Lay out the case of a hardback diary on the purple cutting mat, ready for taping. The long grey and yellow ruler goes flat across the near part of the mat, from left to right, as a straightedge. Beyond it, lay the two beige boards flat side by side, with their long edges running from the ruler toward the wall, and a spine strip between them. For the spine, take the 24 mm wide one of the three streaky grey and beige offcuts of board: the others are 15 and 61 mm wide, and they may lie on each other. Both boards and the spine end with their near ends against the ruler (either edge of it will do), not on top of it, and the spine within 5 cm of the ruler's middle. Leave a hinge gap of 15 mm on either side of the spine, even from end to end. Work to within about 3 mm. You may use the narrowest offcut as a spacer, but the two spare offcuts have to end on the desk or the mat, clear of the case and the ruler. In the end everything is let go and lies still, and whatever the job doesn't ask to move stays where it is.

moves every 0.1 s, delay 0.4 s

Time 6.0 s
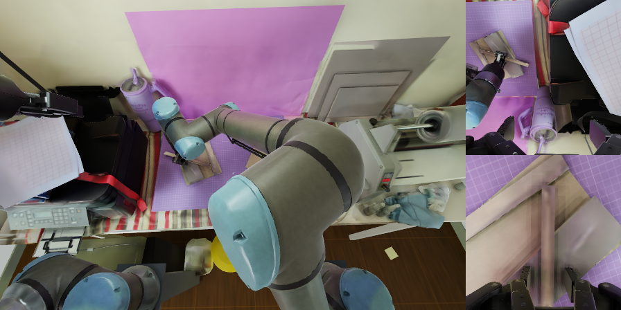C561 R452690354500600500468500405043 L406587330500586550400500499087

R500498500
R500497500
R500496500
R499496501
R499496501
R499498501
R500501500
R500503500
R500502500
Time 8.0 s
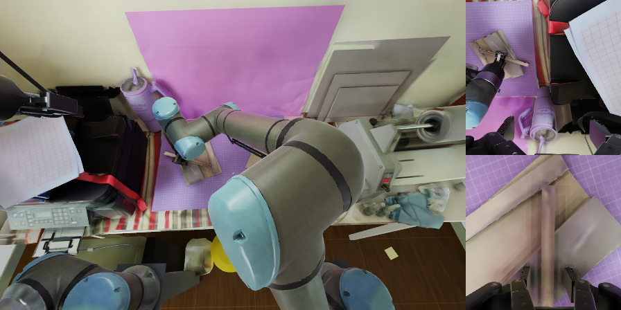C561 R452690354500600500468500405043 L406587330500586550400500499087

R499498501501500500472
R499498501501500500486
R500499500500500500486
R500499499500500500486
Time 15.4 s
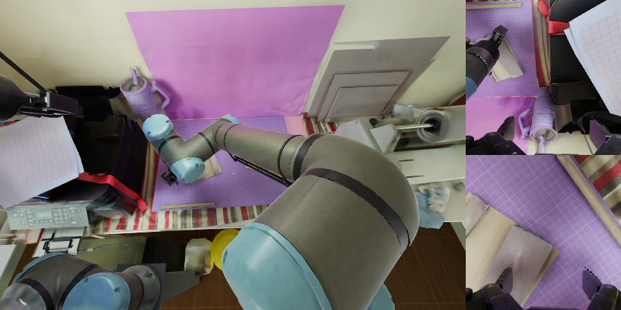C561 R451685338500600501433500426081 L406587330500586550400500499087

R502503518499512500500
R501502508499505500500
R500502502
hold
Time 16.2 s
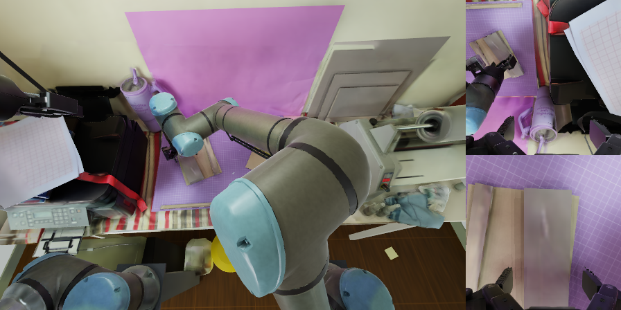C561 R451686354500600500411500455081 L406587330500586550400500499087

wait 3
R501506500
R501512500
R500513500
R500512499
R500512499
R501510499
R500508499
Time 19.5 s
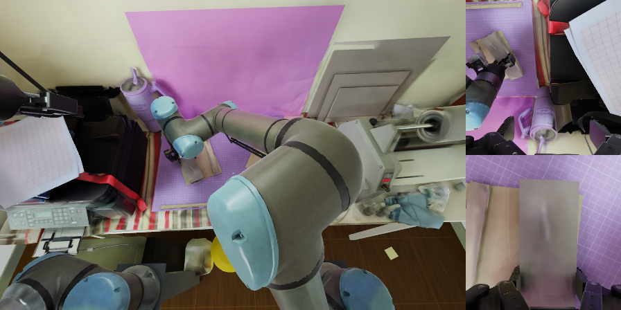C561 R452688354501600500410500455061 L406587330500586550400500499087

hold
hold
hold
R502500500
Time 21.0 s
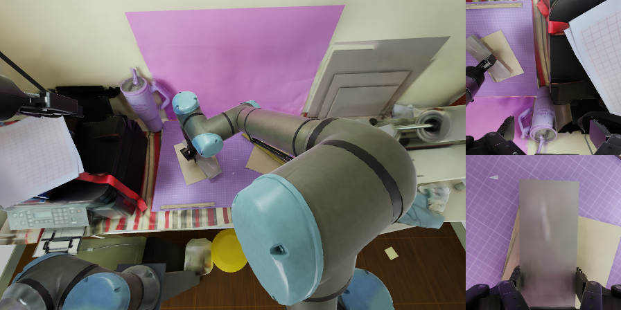C561 R472685354500600500421500438061 L406587330500586550400500499087

R562500480500481500490
R561501477500480500490
R558502473500480500490
R555504470500480500490
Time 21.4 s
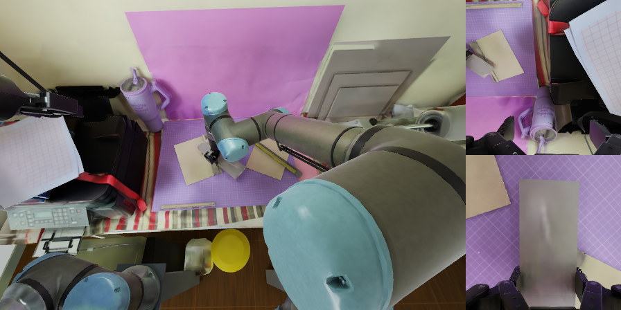C561 R494684350500600500437500422061 L406587330500586550400500499087

R551505467500481500490
R547506466500481500490
R543507466500482500490
R538508466500483500490
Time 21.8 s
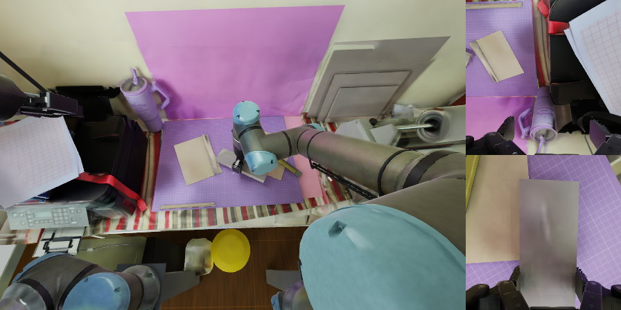C561 R516684340500600500459500409061 L406587330500586550400500499087

R532508467500484500490
R527508469500485501490
R523508472500487501490
R518508475500490500490
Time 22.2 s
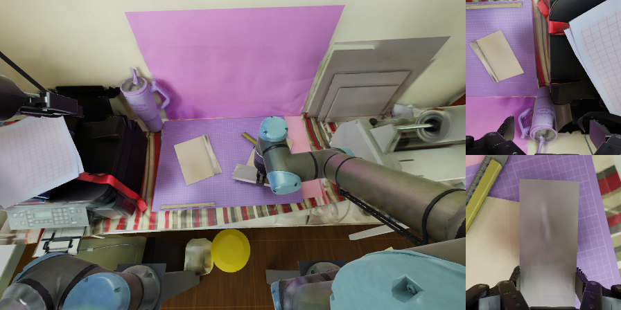C561 R532687328500600500481500402061 L406587330500586550400500499087

R514506480500492500490
R510505485500494500490
R506503491500496500490
R502502496
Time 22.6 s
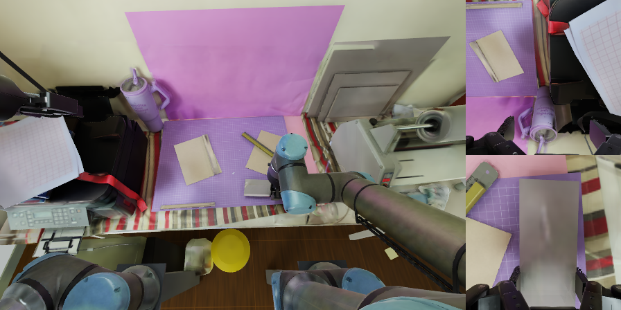C561 R540690317500600500498500400061 L406587330500586550400500499087

hold
hold
hold
hold
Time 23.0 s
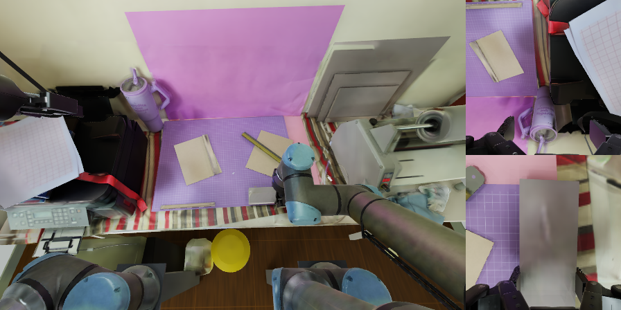C561 R543691313500600501503501400061 L406587330500586550400500499087

hold
R500502500
R500503500
R500504500
R500503500
R500503500
R500503500
R500502499
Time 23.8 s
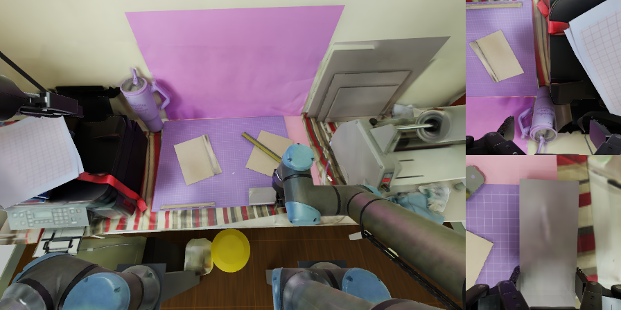C561 R543692313500600501503501400061 L406587330500586550400500499087

R500502499
R500502500
R500503500
R500503500
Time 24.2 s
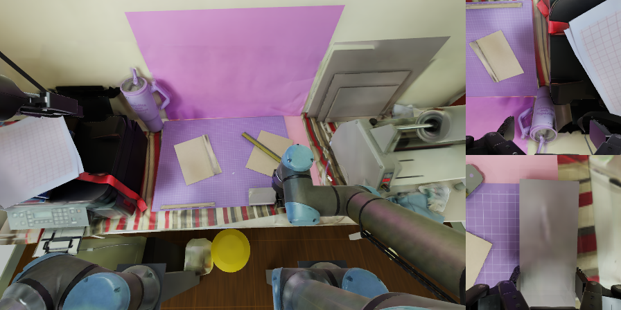C561 R543693313500600501503501400061 L406587330500586550400500499087

hold
R500502500
R500502500
R500502500
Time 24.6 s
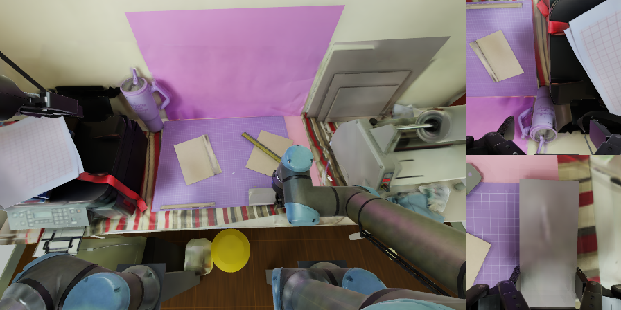C561 R543693313500600501503501400061 L406587330500586550400500499087

R500502500
R500503500
R500502500500500500514
R500501500500500500514
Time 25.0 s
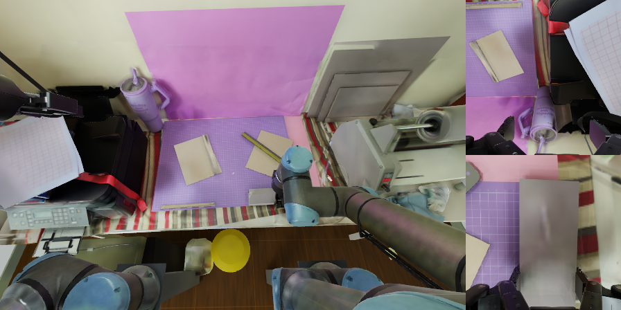C561 R543694313500600501503501400061 L406587330500586550400500499087

R500500500500500500514
R500500500500500500511
hold
hold
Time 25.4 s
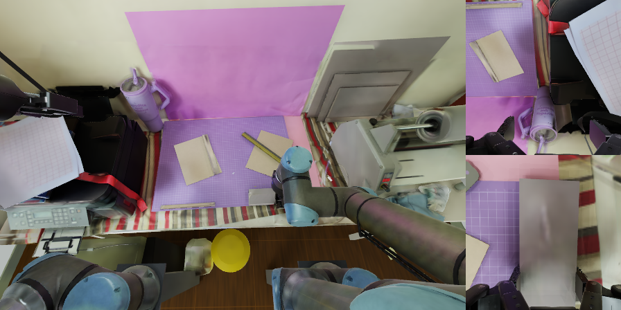C561 R543695313500600501503501400063 L406587330500586550400500499087

R500494500
R500489500
R500480501
R500476501
R500482501
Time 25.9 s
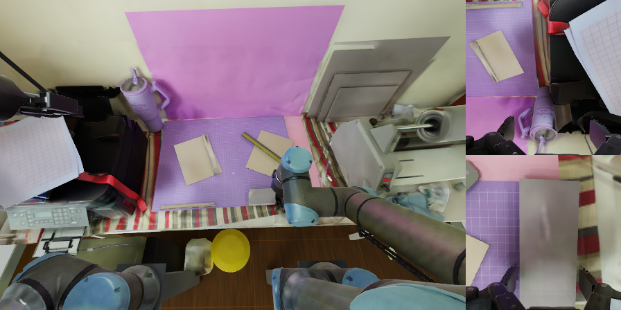C561 R543695313500600500503500400074 L406587330500586550400500499087

R500492501
hold
hold
R499499502
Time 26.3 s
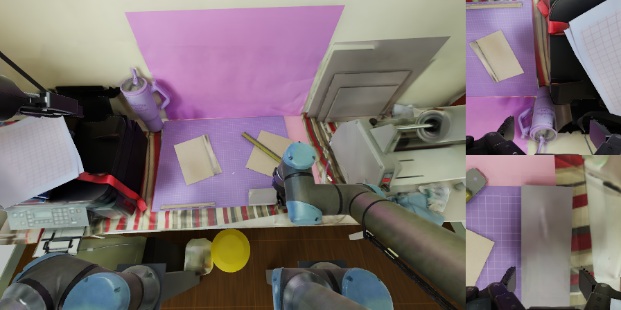C561 R543687312500600500503500400074 L406587330500586550400500499087

R498498505500502500500
R495497510500505500500
R492496515499508500500
R489495520500511500500
R486494524500513500500
R482494527500515500500
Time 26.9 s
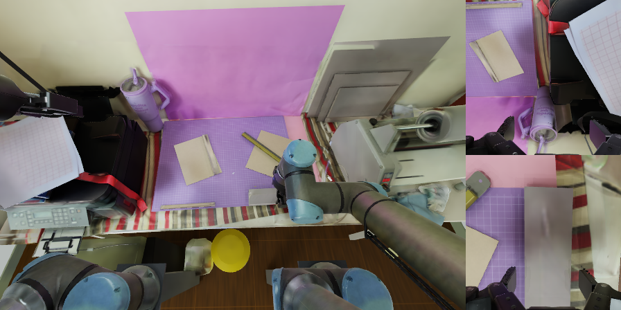C561 R542687314500600500501500400074 L406587330500586550400500499087

R479494530500517500500
R475494532500519500500
R472495534500520500500
R469496535500521500500
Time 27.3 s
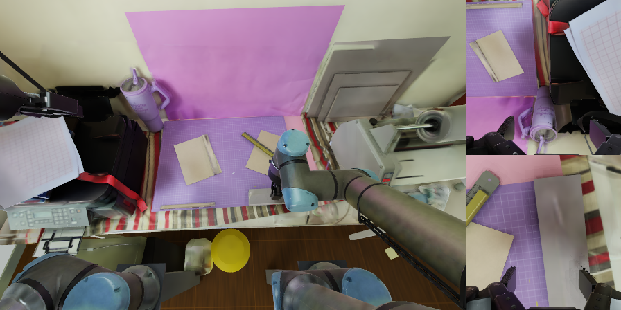C561 R538685322500600500486500401074 L406587330500586550400500499087

R466498535500522500500
R463499534500522500500
R459500533499523500500
R457502531499523500500
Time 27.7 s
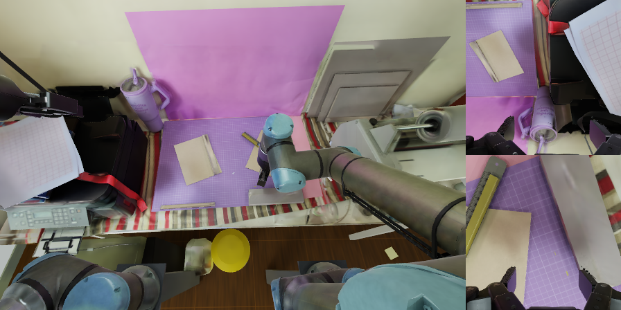C561 R528683334500600500462500408074 L406587330500586550400500499087

R456503530500523500500
R455505527500522500500
R455506525500521500500
R455508522500521500500
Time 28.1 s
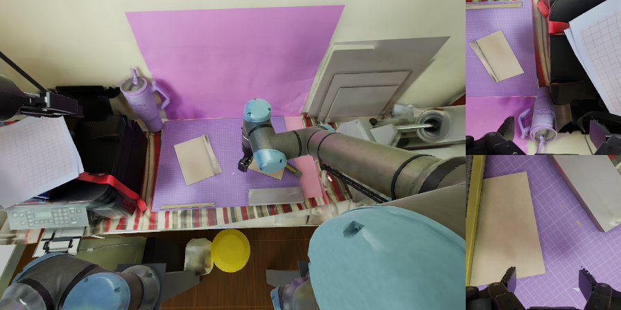C561 R514683347500600500437500423074 L406587330500586550400500499087

R456508519500520500500
R458508515500519500500
R462508512500516500500
R466508510500514500500
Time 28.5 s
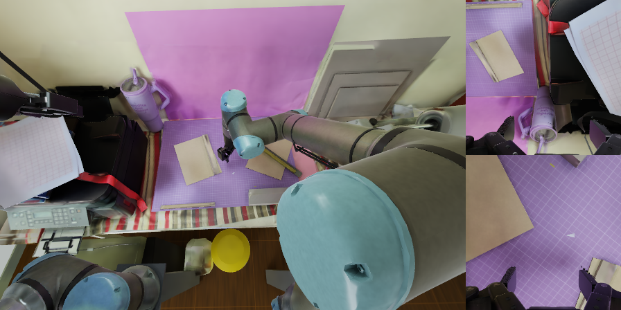C561 R498685357500600500418500442074 L406587330500586550400500499087

R470508508500512499500
R475506506500510499500
R482505503500507500500
R489503502500505500500
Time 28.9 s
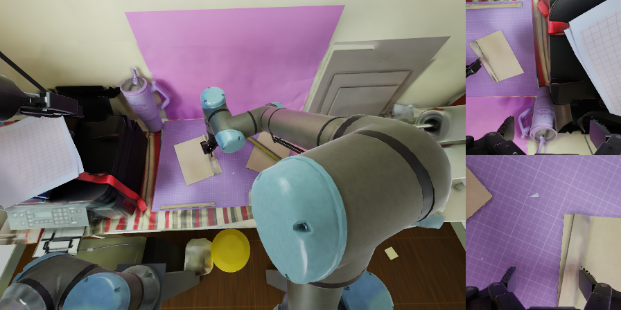C561 R484688362500600500408500462074 L406587330500586550400500499087

R495502500
R497500500
R500500500
hold
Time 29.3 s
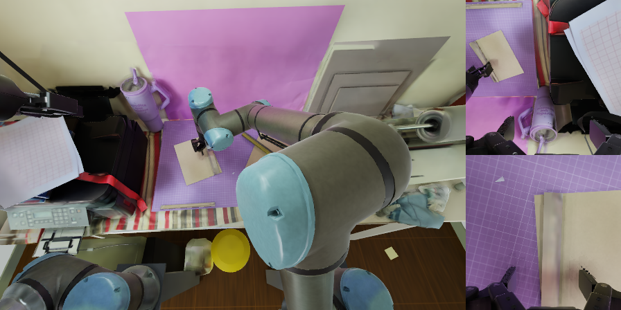C561 R477690363500600500404500471074 L406587330500586550400500499087

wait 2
R499504500500500500463
R499508500500500500463
R499510501500499500464
R500510500500499500478
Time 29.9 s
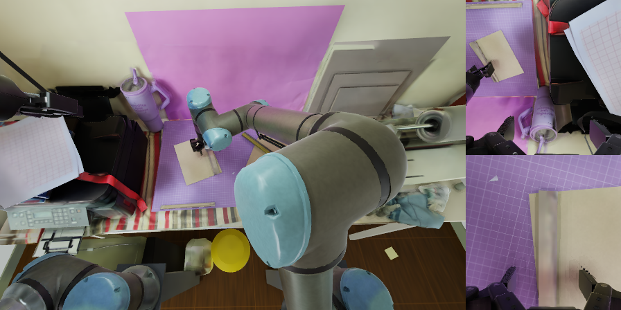C561 R476690363500600500404500472074 L406587330500586550400500499087

R500508499500500500492
R500506499
R500504499
R500504499
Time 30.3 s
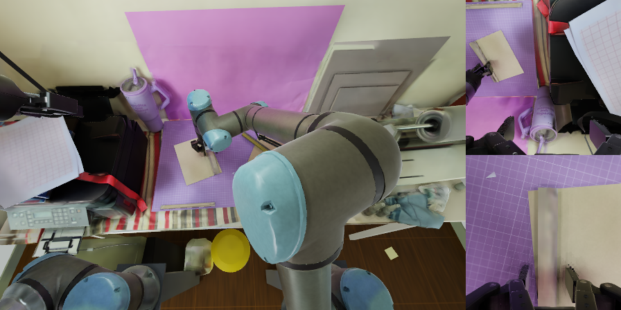C561 R476692364500600500404500472038 L406587330500586550400500499087

R500503499500500500462
R500502499500500500463
R500501499500500500463
R500501499500500500476
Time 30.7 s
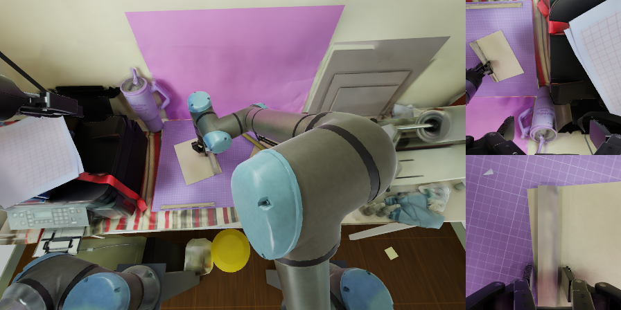C561 R476694364500600501404500472037 L406587330500586550400500499087

R500501499500500500477
R500500499499500500477
hold
hold
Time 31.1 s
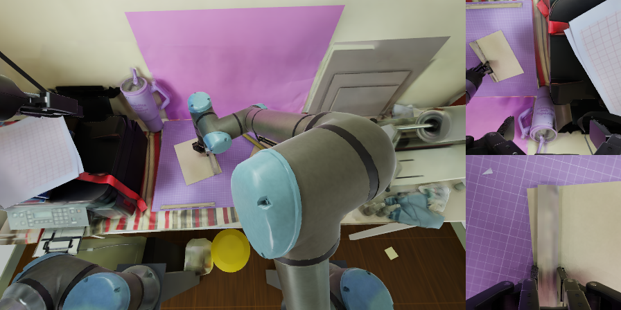C561 R476694364500600501404500472023 L406587330500586550400500499087

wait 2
R500495500
R500490500
R501483500
R500477502
R500483501
R499491501
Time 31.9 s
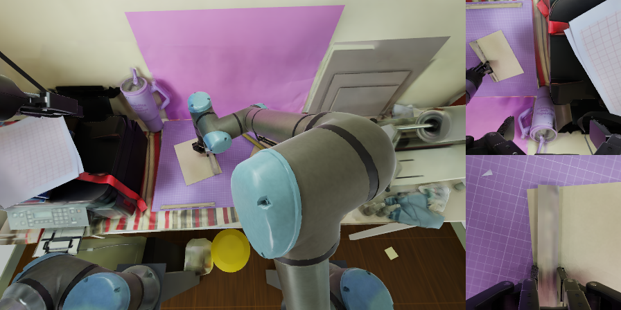C561 R476694363500600499404500472023 L406587330500586550400500499087

R500498500
R500498500
R500498500
hold
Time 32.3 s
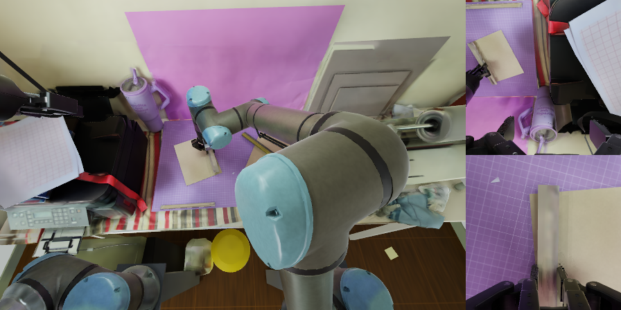C561 R476688364500600500404500472023 L406587330500586550400500499087

hold
hold
hold
R506494504
R524478513501501501490
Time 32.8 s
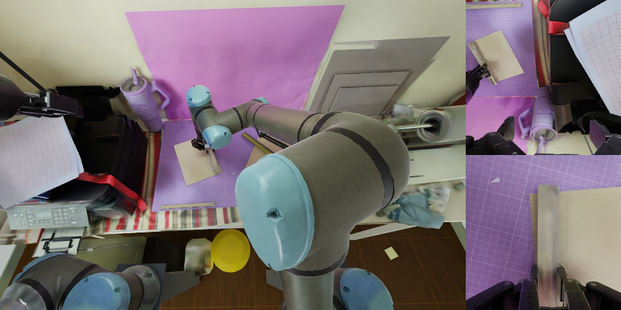C561 R476688364500600500404500472023 L406587330500586550400500499087

R550455525502503503490
R578433532504505504490
R603417531505506505490
R622405522506507505490
R583437511504505503490
R587435499505505503490
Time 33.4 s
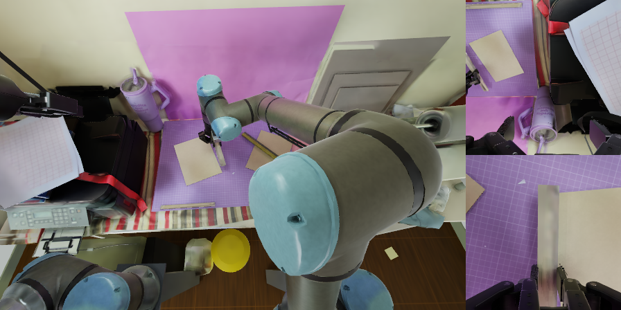C561 R492675371497600502403498475023 L406587330500586550400500499087

R599428486507506502490
R589435486506506502490
R582440474506506501490
R584440461507506500490
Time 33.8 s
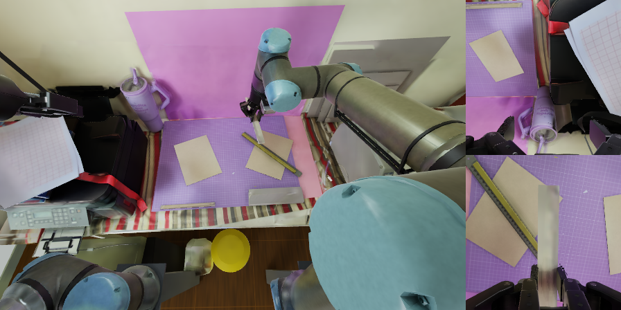C561 R525649376493599508402495482023 L406587330500586550400500499087

R607422440510508499490
R585436435509508498490
R564449436508507497490
R545461444507506497490
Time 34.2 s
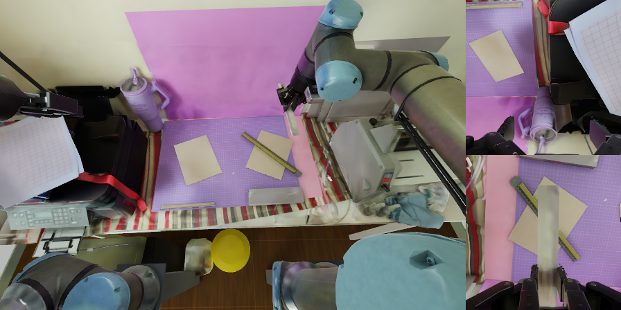C561 R561622366492598518401494490023 L406587330500586550400500499087

R529473457505504497490
R517485474503503498490
R507494489
R502499497
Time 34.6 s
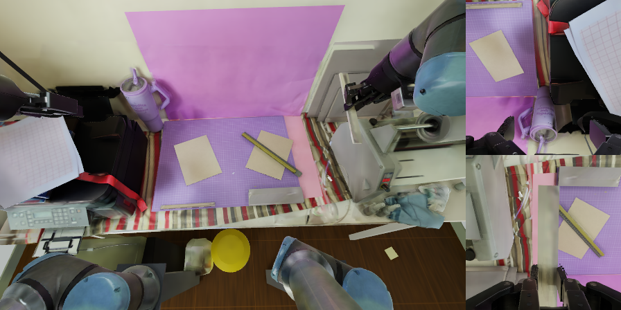C561 R587602343498596529400498498023 L406587330500586550400500499087

hold
hold
hold
L502501502
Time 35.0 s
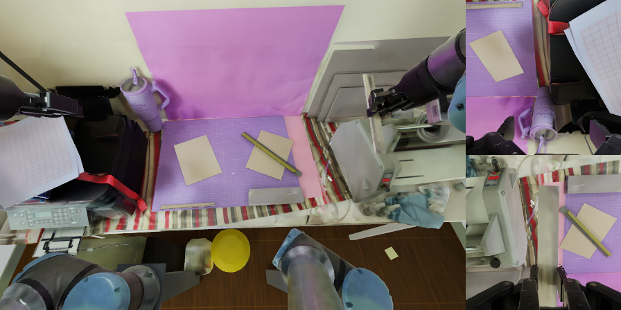C561 R591598336500595531400500501023 L406587330500586550400500499087

L508502509499499498500
L518505519497497496500
L529509529496495494500
L540513538495494494500
L550518544494493493500
L560523549492491492500
L569530550491490491500
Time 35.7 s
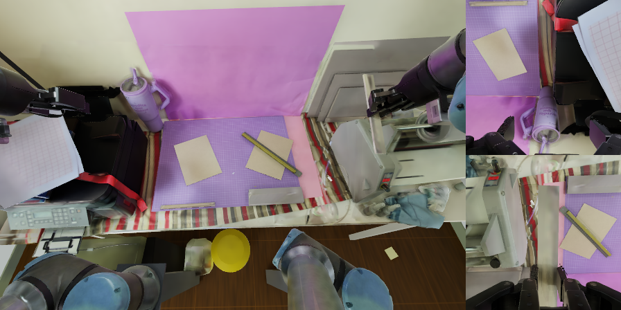C561 R591598336500595531400500501023 L411589335502588548400504496087

L579538551489489491500
L588546548489488492500
L595554544488487493500
L601562537488486495500
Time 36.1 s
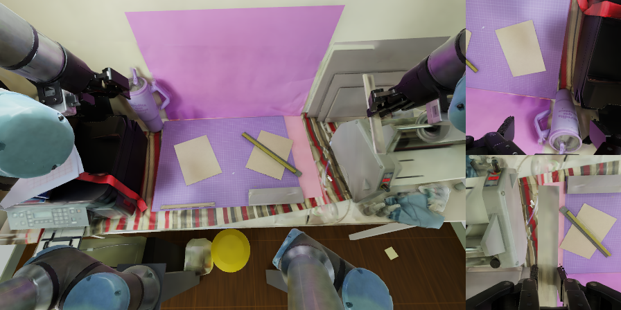C561 R591598336500595531400500501023 L431597352506591540402513485087

L603569530488485496500
L604575520488485497500
L602579511489485498500
L598582502489486499500
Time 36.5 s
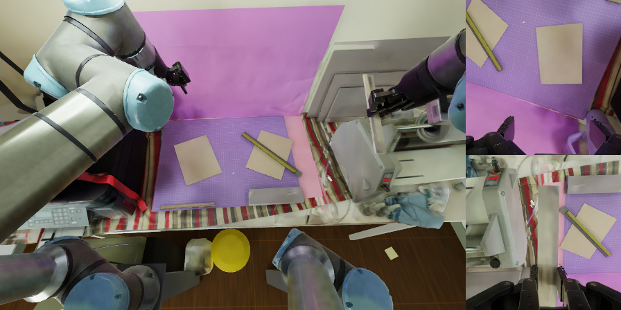C561 R591598336500595531400500501023 L465616368509596527407518467087

L592584494490486501500
L584583488491486501500
L575578483492487502500
L564572480493489502500
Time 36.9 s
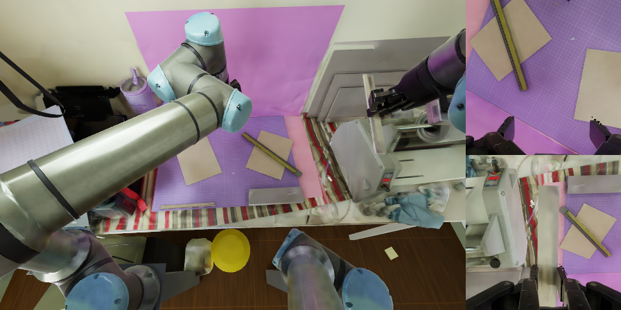C561 R591598336500595531400500501023 L502644373507599515416514448087

L553564479494490503500
L541553480496492503500
L530539484497494502500
L518524490498497501500
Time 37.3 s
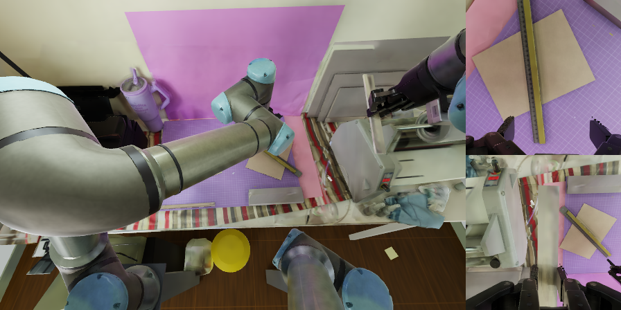C561 R591598336500595531400500501023 L530673367503600505425505434087

L508511495
L503503499
hold
hold
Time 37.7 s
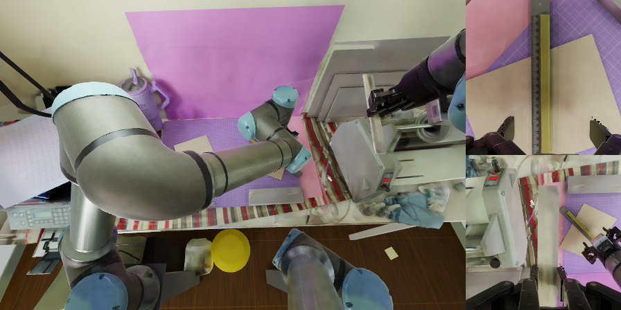C561 R591598336500595531400500501023 L541688361500600500431500428087

hold
L501501500500500500460
L501502500500500500460
L501503500500500500460
L500503500500500500461
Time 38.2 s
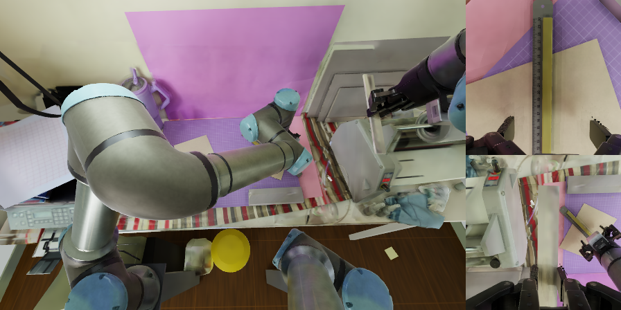C561 R591598336500595531400500501023 L542689361500600500431500427087

L500503500500500500476
L500503500500500500487
L500504500
L499504500
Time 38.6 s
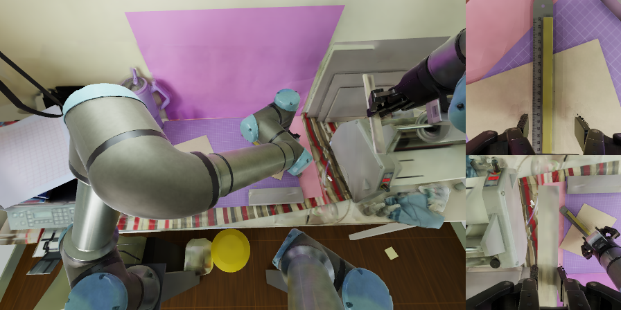C561 R591598336500595531400500501023 L542690361500600500431500427047

L499504500
L499504500
L499503500
L499503500
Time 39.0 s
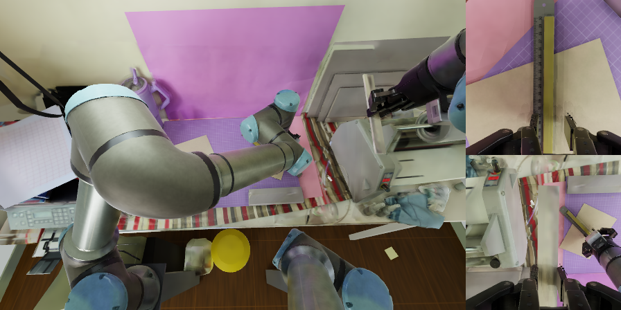C561 R591598336500595531400500501023 L542691361500600500431500427034

L499503500
L499504501
L499504501
L499504501
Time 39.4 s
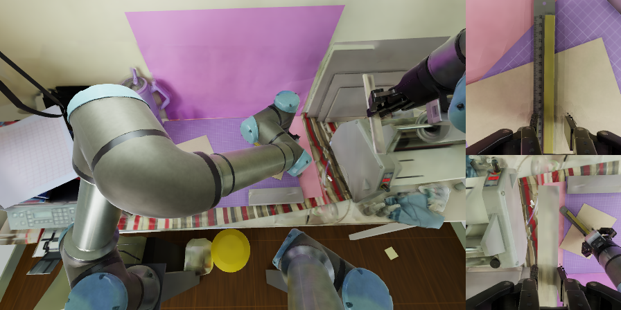C561 R591598336500595531400500501023 L542691361500600500431500427034

L499502501
L499502501
L499503500
L499503500
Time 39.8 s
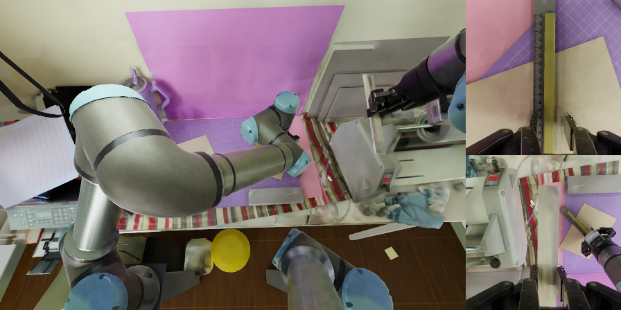C561 R591598336500595531400500501023 L542693361500600500431500427034

L499503500
L499503500
L499503500
L499503500
L499503500
